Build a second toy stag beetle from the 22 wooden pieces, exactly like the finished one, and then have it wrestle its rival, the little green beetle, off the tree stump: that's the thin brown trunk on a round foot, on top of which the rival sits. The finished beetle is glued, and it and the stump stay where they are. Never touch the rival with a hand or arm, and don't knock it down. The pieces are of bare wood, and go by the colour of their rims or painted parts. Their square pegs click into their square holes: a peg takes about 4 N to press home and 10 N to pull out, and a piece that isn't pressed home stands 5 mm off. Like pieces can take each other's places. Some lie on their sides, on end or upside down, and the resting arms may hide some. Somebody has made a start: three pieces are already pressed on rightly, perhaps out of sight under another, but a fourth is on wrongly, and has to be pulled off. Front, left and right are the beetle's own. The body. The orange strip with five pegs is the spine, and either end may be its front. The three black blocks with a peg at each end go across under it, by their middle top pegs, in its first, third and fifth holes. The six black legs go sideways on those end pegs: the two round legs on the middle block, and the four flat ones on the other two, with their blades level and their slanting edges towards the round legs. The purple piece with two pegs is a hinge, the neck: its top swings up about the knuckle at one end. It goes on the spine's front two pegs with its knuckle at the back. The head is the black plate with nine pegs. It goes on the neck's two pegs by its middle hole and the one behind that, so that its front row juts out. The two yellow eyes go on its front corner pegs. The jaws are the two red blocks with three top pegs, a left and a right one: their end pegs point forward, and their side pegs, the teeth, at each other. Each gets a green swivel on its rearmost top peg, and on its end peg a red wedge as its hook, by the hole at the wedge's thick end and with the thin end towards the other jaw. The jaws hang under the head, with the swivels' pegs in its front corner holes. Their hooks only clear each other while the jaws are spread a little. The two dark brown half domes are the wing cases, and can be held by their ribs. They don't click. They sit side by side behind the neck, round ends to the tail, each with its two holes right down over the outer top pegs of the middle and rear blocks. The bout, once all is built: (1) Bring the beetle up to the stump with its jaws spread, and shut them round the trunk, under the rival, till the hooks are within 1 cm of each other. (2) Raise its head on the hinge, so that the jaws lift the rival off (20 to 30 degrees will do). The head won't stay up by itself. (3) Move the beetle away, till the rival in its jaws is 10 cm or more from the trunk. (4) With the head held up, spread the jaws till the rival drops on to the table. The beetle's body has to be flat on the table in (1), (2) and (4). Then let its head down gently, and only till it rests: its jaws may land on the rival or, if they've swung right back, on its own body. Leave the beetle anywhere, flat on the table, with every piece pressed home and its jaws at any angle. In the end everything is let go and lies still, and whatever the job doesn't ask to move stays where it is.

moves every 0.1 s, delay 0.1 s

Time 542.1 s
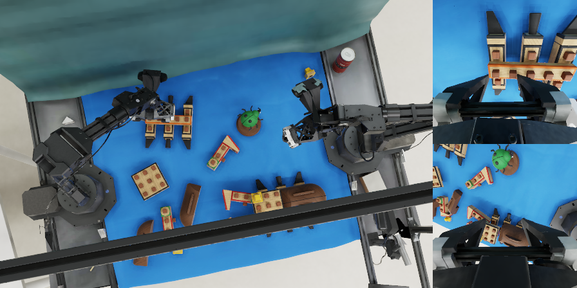C578 R552786314468595499586530540066 L441834340492600496600508496051

R500503500 L522461491503524496500
R500503500 L528471482502536496500
R500503500 L533479477502543495471
R501503499 L533482475501545495471
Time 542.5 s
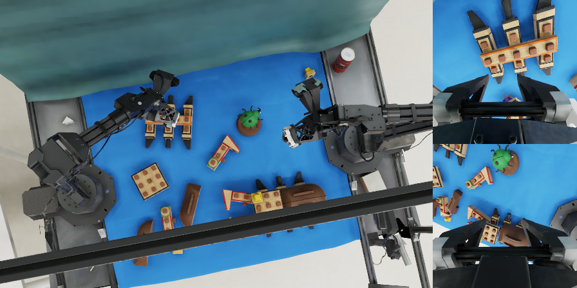C578 R552786314468595499586530540066 L446826335492600497593507464046

R500502500 L531482474501546495483
R501503499 L530482472501546495500
R500503500 L529482471502546495500
R500502500 L529483470501545495500
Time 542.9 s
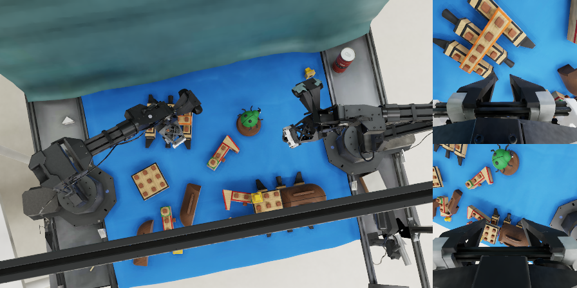C578 R552786314468595499586530540066 L455824325492600498557503418023

R500503500 L528483469501546495500
R500502500 L527482468501546494500
R501503500 L524484467500546494500
R501502500 L524483466500545494500
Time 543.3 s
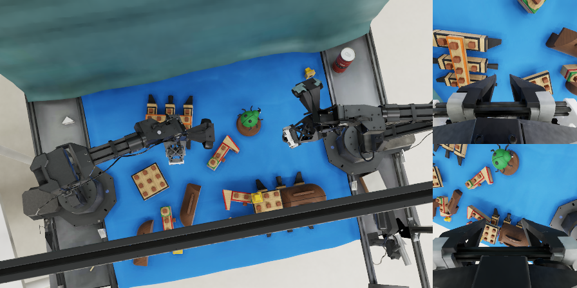C578 R552786314468595499587530540066 L462823314492600499502499400023

L522483465500545494500
L521484463500546494500
L520483463500546494500
L518484462500546494500
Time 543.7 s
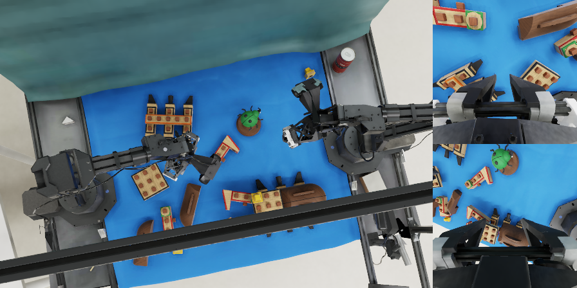C578 R552786314468595499587530540066 L468822301493600500447496416023

L516483462499545494500
L514484461499546495500
L513485461499545495500
L511486459499544494500
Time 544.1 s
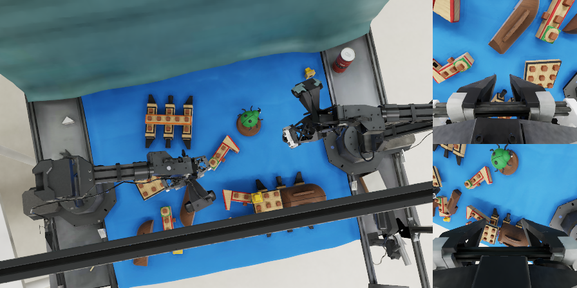C578 R552786314468595499587529540066 L471821288494600500409495460023

L509486464499540494500
L508488464499538494500
L507494472499530495500
L507499478499523495500
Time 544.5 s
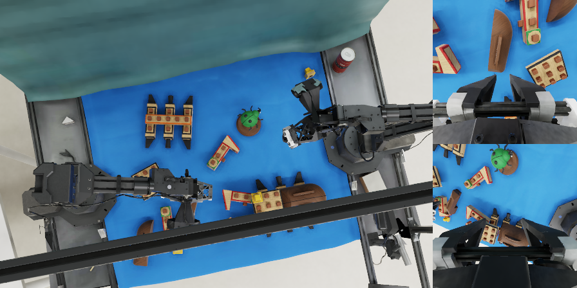C578 R552786314468595499587529540066 L473820276495600501401495509023

L506507488499513496500
L504515495499505497500
L503512498
L502504499
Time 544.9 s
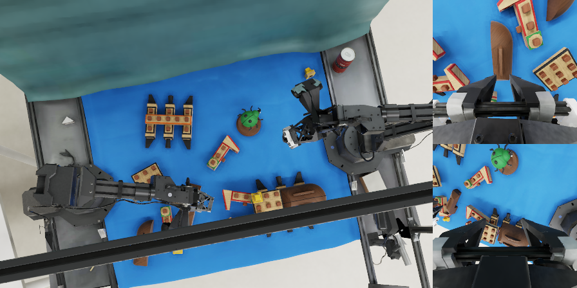C578 R552786314469595499587529540066 L474824272497600501403497524023

L502498499
L502497499
L502496499
L502496499
L502496499
L503496499
L502496499
L502496499
L503496499
L503496499
L503496499
L502496499
L503496499
L503496499
L503496499
L503495499
L502495499
L503494499
L503496499
L503495499
L503495499
L503496499
L503495500
L506495499500500496500
L509496499500499495500
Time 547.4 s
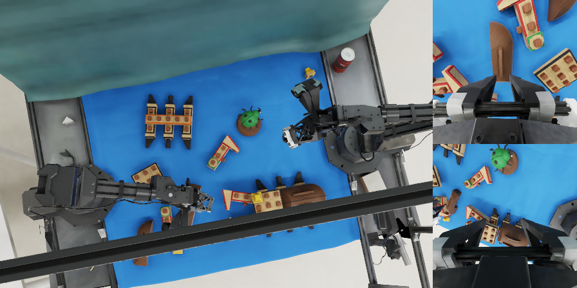C578 R552786314469595499587529540066 L474826272498600501403497524023

L511496497500499495500
L510496498500498495500
L507498498500499496500
L505499498
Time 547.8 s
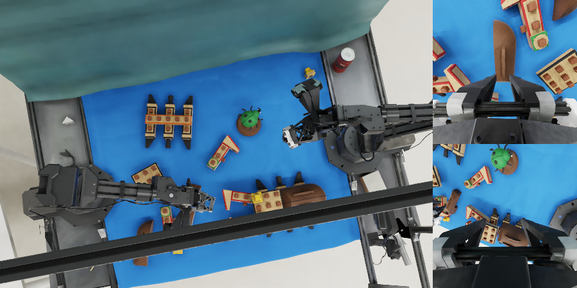C578 R552786314469595499587529540066 L476826272500600501403499523023

L503502498499500498500
L501503499
L502503499
L502504499
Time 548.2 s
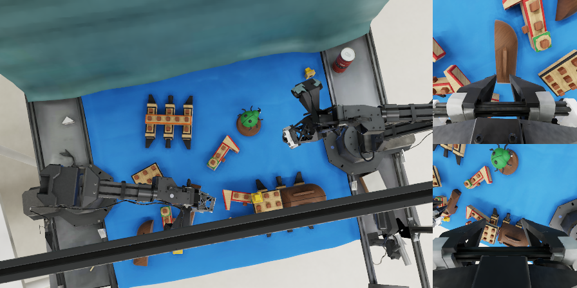C578 R552786314469595499587529540066 L476828272500600501403500523023

L502503498
L502503499
L502504499
L503502499
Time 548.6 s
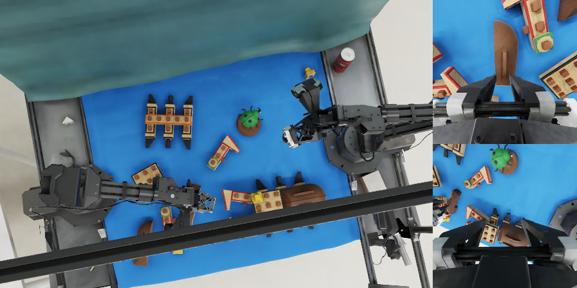C578 R552786314469595499587529540066 L476831272500600501403500523023

L503503498
L503503498
L503503498
L503501499
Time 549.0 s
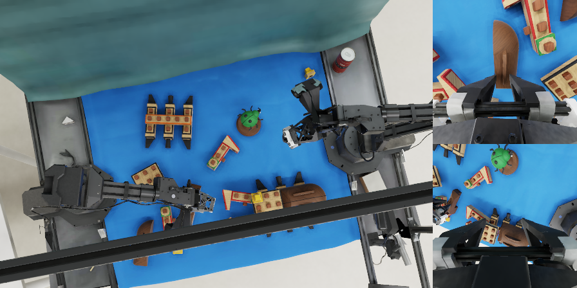C578 R552786314468595499587529540066 L476833272500600501403500523023

L503500499
L503499498
L502497498
L502497498
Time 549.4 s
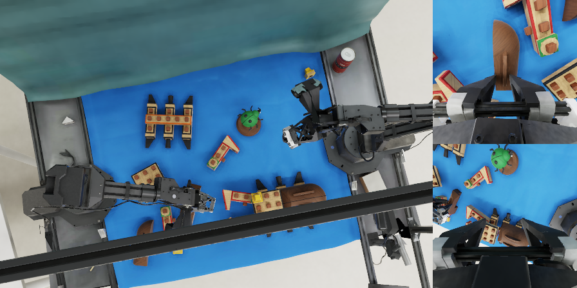C578 R552786314468595499587529540066 L476835272500600501403500523023

L503496498
L504496499
L503496499
L503496499
L502496499
L503495499
L503495499
L503495499
L503495499
L503495499
L503495498
L502495499
L502496499
L502496498
L503496499
L502495499
L502495499
L503495500
L503495499
L502496499
L503495499
L502496499
L502495499500500499477
L503495500500500499477
L503495499500500498489
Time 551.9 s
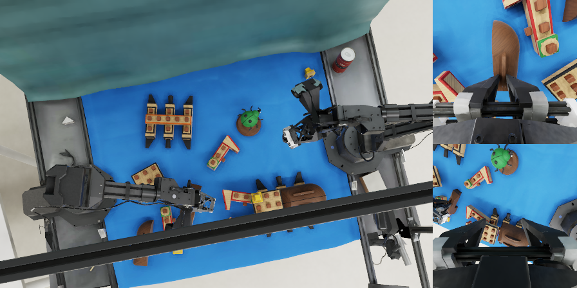C578 R552786314468595499587529540066 L476835272500600501403500523009

L504494498500500498494
L503495499500500498494
L504495499500500498494
L503496499
L503495499
L503495500
L504495499
L503496499
L504495499
L503495499
L503496499
L503496499
L504494499
L503495499
L504495499
L503495499
L504495499
L504495499
L503495500
L503495499
L503496500
L504495499
L504494499
L504495498
L504495499
L504495499
L504495499
L503495499
L504483499
L504472499
